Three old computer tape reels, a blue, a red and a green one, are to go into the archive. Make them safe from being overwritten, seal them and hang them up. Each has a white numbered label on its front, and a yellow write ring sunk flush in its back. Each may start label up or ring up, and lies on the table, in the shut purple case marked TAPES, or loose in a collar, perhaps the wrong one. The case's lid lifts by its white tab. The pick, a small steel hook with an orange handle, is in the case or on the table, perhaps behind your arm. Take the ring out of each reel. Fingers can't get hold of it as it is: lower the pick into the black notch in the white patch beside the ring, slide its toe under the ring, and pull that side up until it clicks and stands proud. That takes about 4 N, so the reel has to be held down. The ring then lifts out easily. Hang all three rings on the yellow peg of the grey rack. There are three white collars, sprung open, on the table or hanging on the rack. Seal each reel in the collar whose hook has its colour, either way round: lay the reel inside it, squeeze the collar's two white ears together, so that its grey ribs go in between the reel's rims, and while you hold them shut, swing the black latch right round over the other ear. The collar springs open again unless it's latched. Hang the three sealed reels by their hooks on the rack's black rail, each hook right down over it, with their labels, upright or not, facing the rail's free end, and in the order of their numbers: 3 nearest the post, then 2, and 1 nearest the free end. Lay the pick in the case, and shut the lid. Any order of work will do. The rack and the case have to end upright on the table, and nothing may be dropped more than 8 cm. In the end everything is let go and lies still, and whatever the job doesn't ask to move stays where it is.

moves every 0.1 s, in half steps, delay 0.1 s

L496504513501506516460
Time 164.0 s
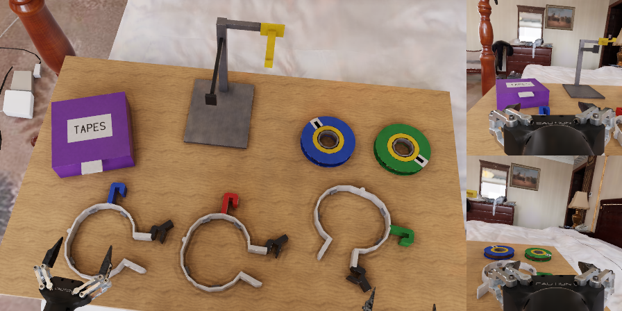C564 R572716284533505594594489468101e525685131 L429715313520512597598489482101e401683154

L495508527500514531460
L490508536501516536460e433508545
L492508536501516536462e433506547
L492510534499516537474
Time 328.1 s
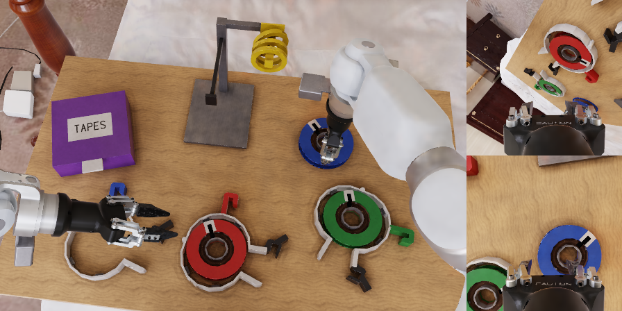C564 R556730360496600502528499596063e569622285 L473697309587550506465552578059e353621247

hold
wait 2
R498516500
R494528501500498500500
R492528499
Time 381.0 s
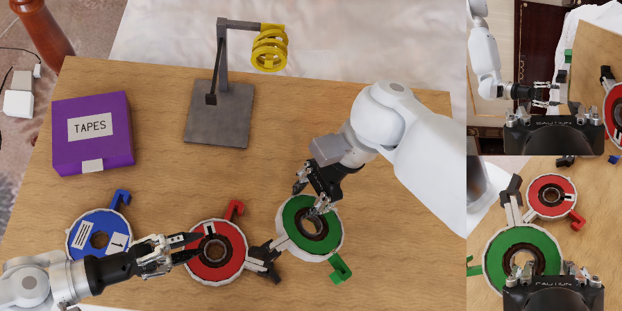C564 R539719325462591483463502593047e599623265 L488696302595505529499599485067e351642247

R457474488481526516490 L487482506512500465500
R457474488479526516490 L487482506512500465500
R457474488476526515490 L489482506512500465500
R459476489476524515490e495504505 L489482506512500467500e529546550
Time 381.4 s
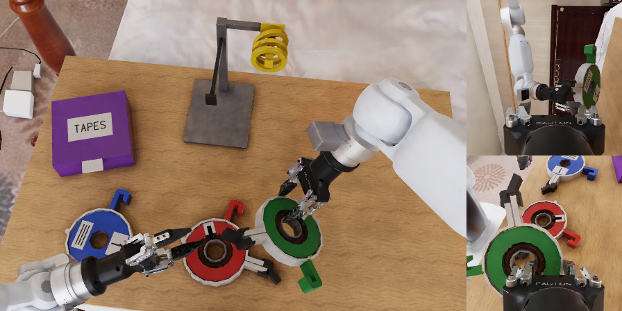C564 R530715321448583478481514597047e599625266 L485689303593476528527596494067e356647258

R457476488475524517490e495504505 L489480506514500467500e530552543
R463478488474524515490 L493490507509498480500
R464478490474522513490 L501504504
R461476487472520515490
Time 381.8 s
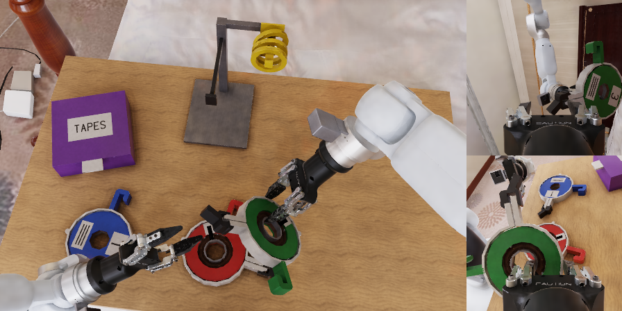C564 R520711317435572474497531595047e599627267 L484686303587458526544590500067e361654266

R459474487472520515490
R461476487472520515490
R461476489473522517490
R466478492476520515490 Le496508489
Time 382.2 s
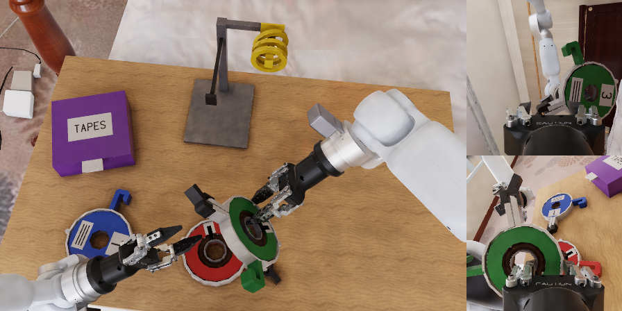C564 R512706314424559472507550586047e599631267 L483686303587458526544590500067e361654266

R470480489480516512490e502500498 Le494508487
R472480489484512511490e498492500
R488490492491504506490
R489488494493504505490
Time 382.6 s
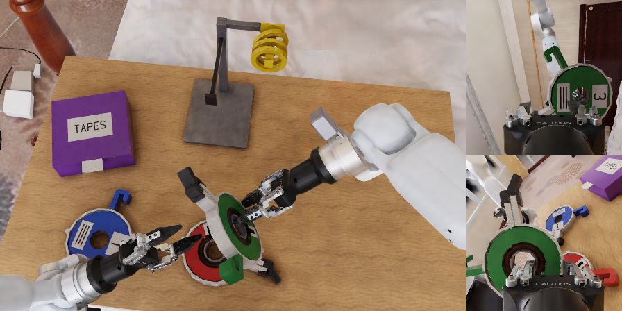C564 R506703313417549474512562578047e599633266 L483686304587458526544590501067e360655265

R485486495491506506490
R484486493489506506490e496488503
R485484495489506508490e494482503
R485488495493506505490
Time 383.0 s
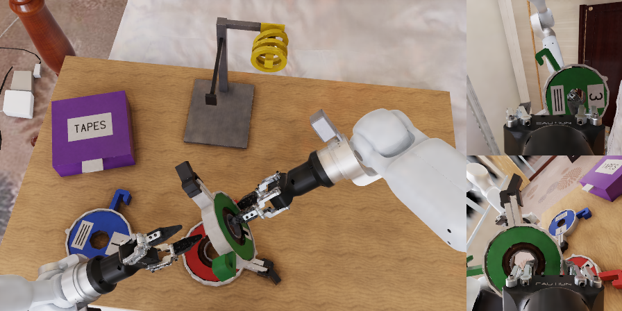C564 R504702312414545474513567573047e599633267 L483686304587458526544590500067e360655264

R487488494493506505490 Le496508489
R491488494495502505490 Le496508489
R495490497e496490503
R496490499e496488503
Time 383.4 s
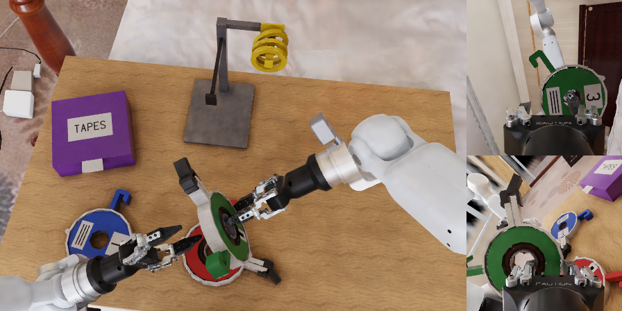C564 R502701311412542475514571569047e599632267 L483686304587458526544590500067e360656263

R498490498
R498490498
R496488499
R498492500
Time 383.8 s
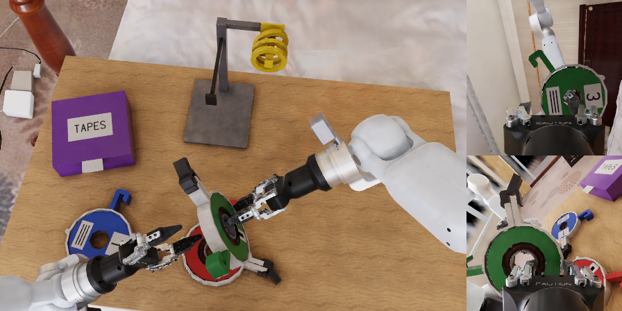C564 R501701311412541475514571569047e599631267 L483686304587458526544590500067e360656263

R498494500
hold
hold
L515496503500502498500
L526490507
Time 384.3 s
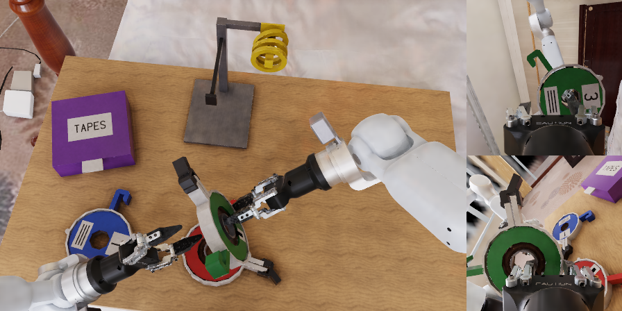C564 R501700311412541475513571569047e599631267 L484686304587458526544590500067e360656263

L528488507498502498500
L521488506
L519488505
L517488505
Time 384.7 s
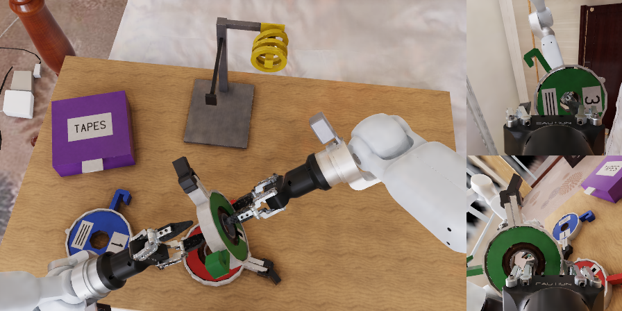C564 R501700311412541475513571569047e599631267 L488685305587458526544590498067e361657266

L515488505
L513488504e502510498
L511490504e501510496
L509492502
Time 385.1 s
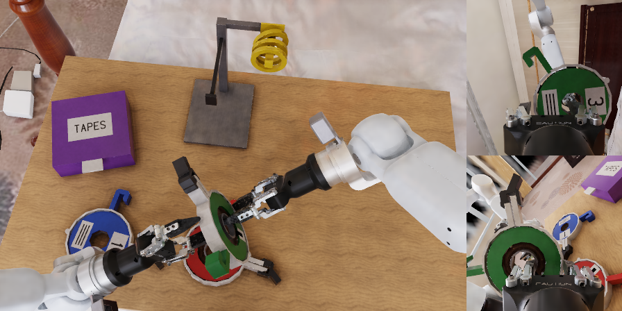C564 R501700311412541475513571569047e599631267 L491684306587458526544590499067e362658266

L508494501
L506496499500502500460
L504496499502500500460
L502496502502500500460
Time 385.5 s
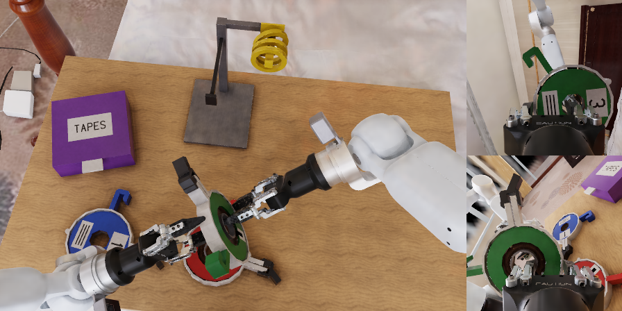C564 R501700311412541475513571569048e599631267 L492683306587457525544590499052e362659266

R500500500500500500460 L502500500500500500460
R500500500500500500460 L502500500500500500460
R500500500500500500460 L502500500500500500460
hold
